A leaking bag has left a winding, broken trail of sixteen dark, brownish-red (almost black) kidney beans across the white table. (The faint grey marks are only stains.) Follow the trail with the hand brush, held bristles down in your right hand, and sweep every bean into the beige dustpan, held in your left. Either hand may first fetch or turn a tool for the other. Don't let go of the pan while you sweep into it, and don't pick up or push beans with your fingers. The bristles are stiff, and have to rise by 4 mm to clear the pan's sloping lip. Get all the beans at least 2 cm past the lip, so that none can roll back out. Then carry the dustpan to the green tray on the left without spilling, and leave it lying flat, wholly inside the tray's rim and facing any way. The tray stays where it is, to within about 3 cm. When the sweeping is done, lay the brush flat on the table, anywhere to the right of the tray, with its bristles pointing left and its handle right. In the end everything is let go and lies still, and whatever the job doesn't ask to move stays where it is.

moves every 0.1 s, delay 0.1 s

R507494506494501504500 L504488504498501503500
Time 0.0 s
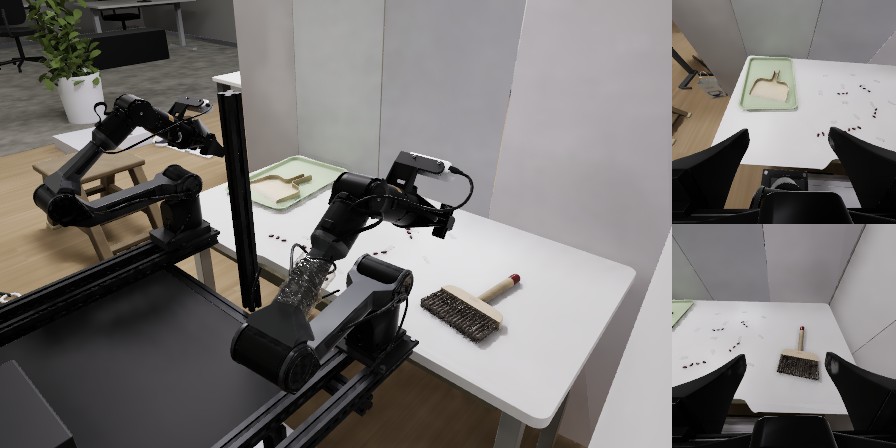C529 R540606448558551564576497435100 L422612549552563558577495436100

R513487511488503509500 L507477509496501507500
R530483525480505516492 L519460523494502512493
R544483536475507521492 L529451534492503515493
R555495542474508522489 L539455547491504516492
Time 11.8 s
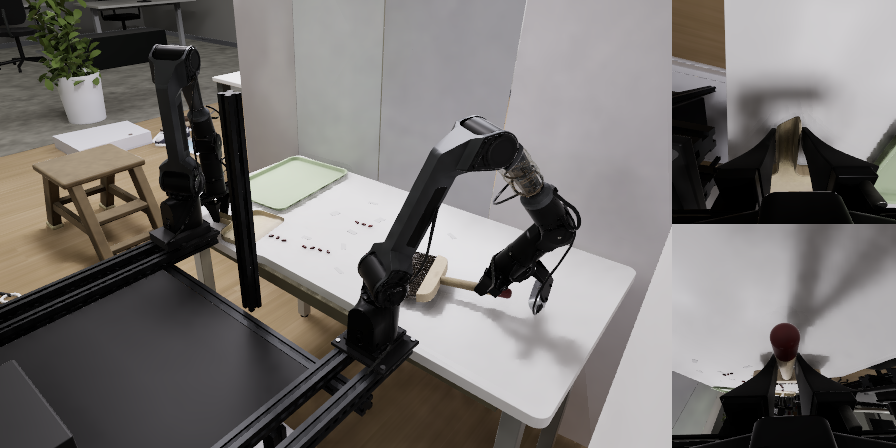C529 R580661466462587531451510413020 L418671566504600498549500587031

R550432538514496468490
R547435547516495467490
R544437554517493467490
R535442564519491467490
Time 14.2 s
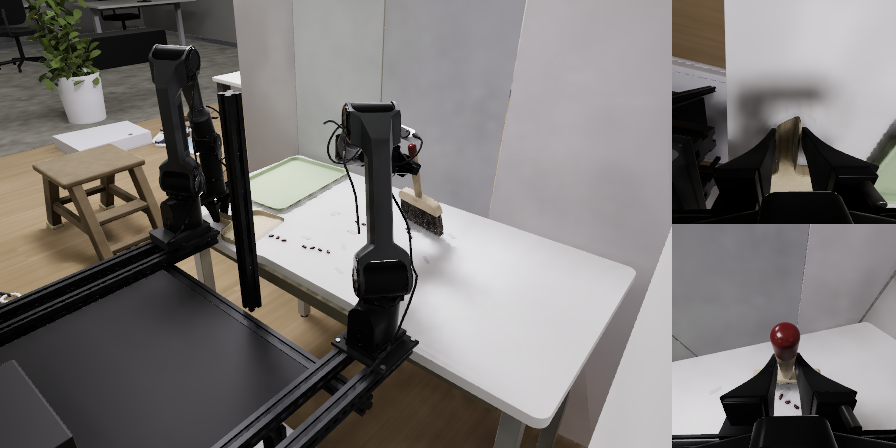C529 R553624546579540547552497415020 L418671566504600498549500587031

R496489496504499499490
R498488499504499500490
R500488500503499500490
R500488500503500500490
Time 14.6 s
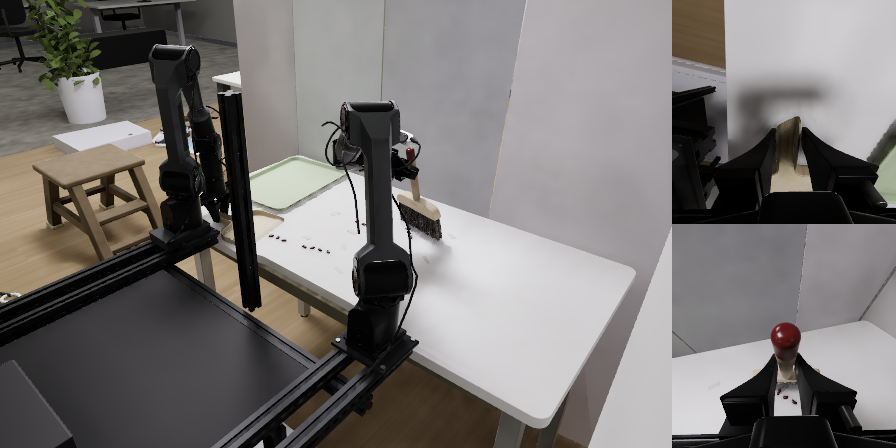C529 R552625544579539547552497415020 L418671566504600498549500587031

R500488500503499500490
R500489501503499500490
R500491501
R499495502
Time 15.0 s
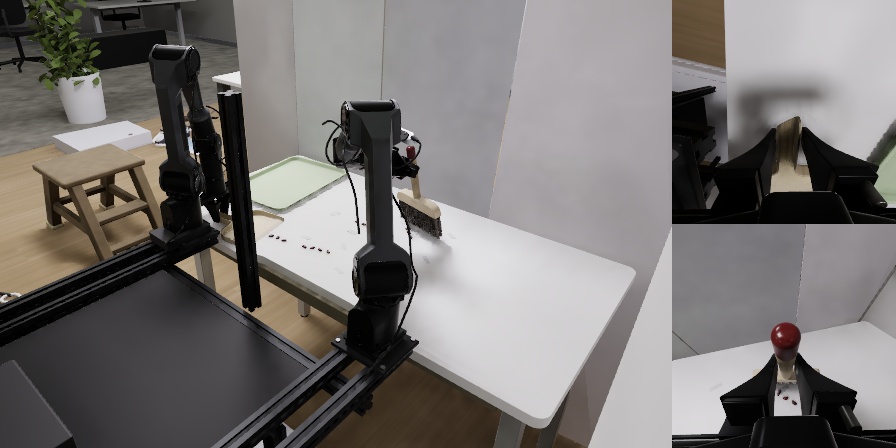C529 R552623544579538548553498415020 L418671566504600498549500587031

R499498501
hold
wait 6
R500502500 L500500500500500500490
R499504499 L501500500501500500490
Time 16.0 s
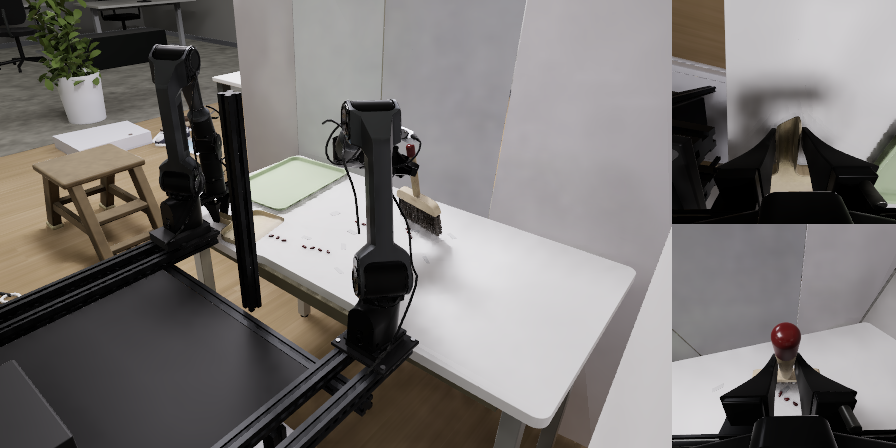C529 R552622544579538549553499415020 L418671566504600498549500587029

R495509496 L500500500500500500494
R492513493499498500490 L500500500500500500495
R484513485499495499490 L500500500500500500495
R478511479499492499490 L500501500500500500505
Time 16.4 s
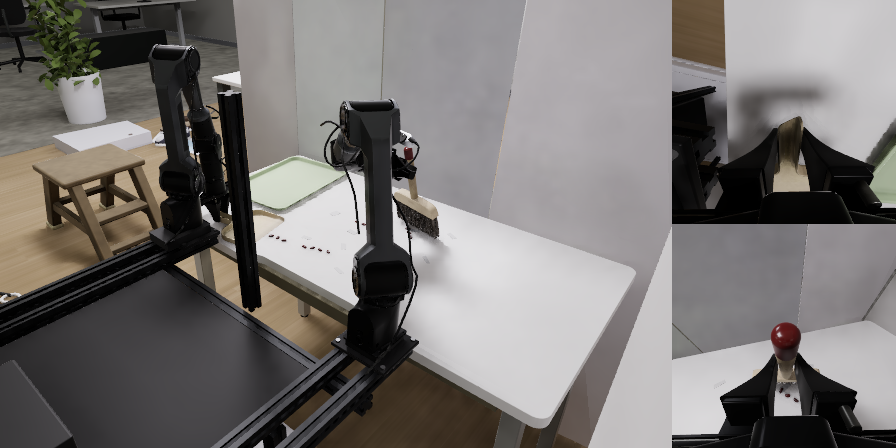C529 R549624543578538550554499416020 L418671566504600498549500587026

R474507474500490500490
R472505472500489500490 L500502500
R473505470500488500490
R473505469500488500490
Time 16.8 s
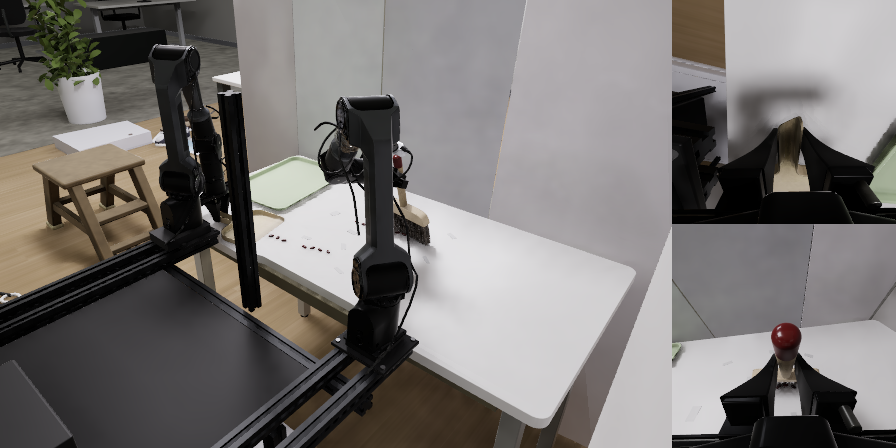C529 R541626534572537559564500423020 L418671566504600498549500587026

R475505468499488500490
R476505467499489500490
R478505466499489500490
R479504465499489500490
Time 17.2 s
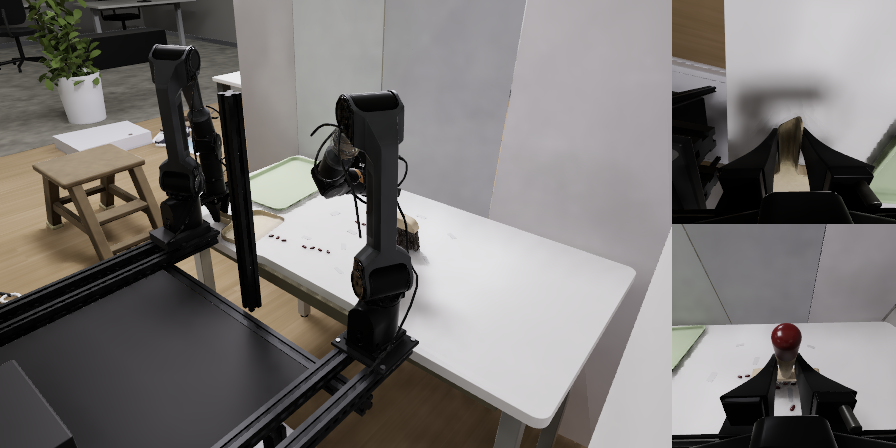C529 R532626524562537569574500433020 L418671566504600498549500587026

R481504464499489500490
R483504463499490499490
R484504462499490499490
R486504461499490499490
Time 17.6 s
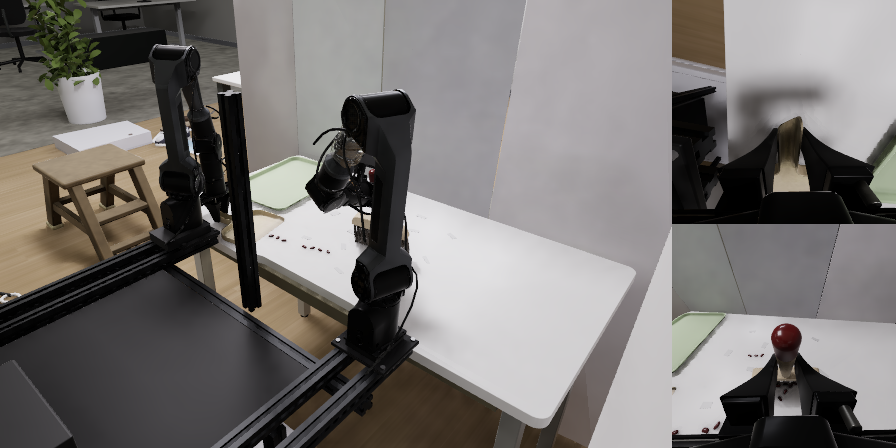C529 R524626513551537577583500445020 L418671566504600498549500587026

R490504462499492499490
R493503464499493499490
R497503469499495499490
R499503472499496499490
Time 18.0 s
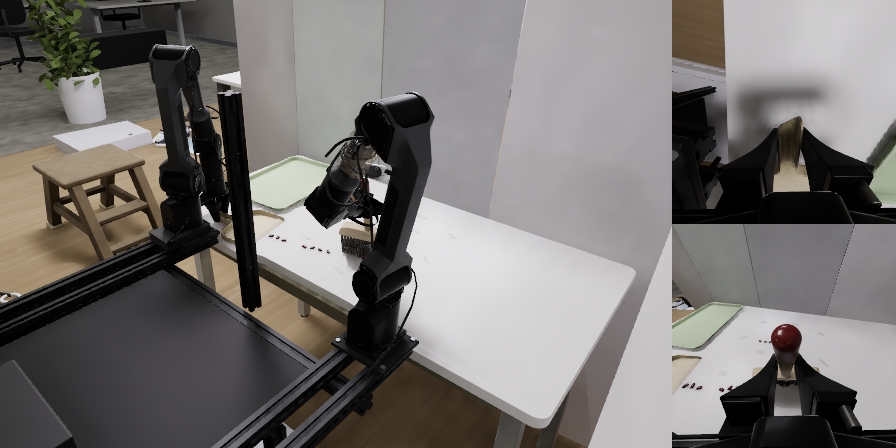C529 R517626502540538584590500457020 L418671566504600498550500587026

R503503482
R505503490
R507495496499503498490
R508487497499503498490
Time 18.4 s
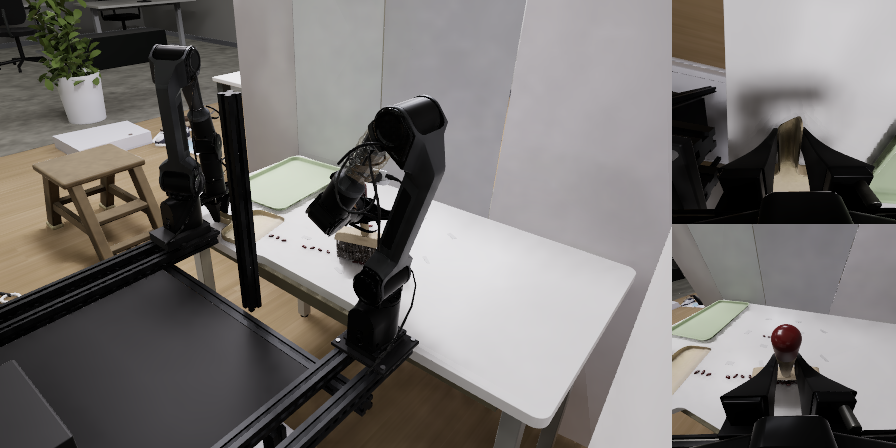C529 R516626497536538585592501461020 L418671566504600498550500587026

R507480513499504498490
R506475530500505498490
R504482554499507498490
R501490570499507498490
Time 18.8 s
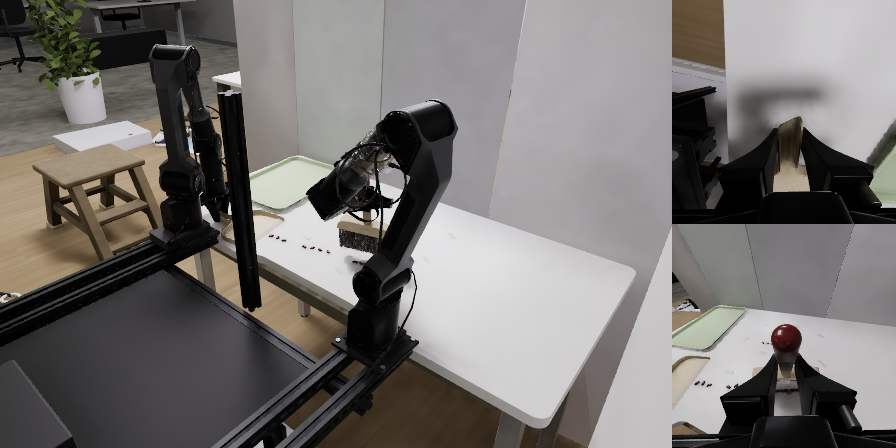C529 R518619502540537584590503457020 L418671566504600498550500587026

R499497580499507497490
R499500582499507498490
R500500582498508498490
R501500582498508498490
